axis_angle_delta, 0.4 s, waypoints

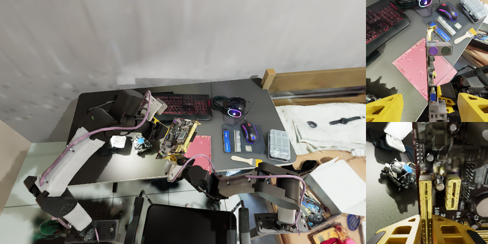R 253 48 152, 73 66 -17, 57 -45 69, 9. L 292 76 350, 35 -60 -71, -74 -65 18, 50. Camera -115 -6 972, 56 0 -83, -4 -100 -3

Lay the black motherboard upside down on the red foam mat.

right gripper: 0.0
left position: 0.3 -0.3 -0.6; rotation: 1.00 0.09 0.03 0.4; gripper: 4.6
